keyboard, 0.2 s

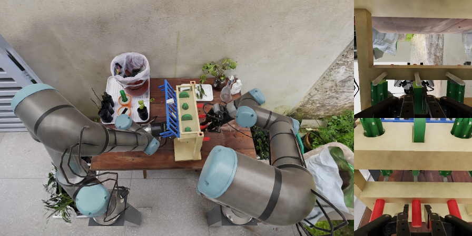R 137 892 491, -64 77 -5, -7 0 100, 31. L 42 867 482, 99 -11 9, -10 0 100, 16. Camera 1036, 0 85 52, 100 0 0

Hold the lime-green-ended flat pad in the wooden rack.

R> x1 L> f1 w1 z11
